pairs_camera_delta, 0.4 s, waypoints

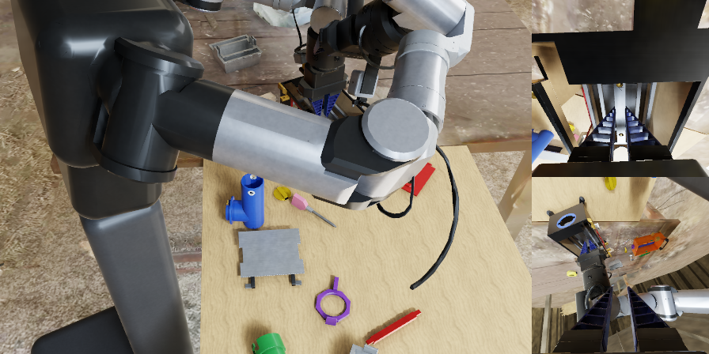R 109 -236 986, -41 9 91, -91 -1 -42, 28. L 137 -152 1276, 0 69 73, 89 -32 31, 18. Camera 895, 0 -69 -73

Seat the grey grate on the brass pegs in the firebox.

R: position x=+0 y=+0 z=+0 rotation rx=+0.0 ry=+0.0 rz=-0.1 grip=+1 | L: position x=+0 y=+4 z=+4 rotation rx=+0.0 ry=+0.0 rz=+0.1 grip=-18
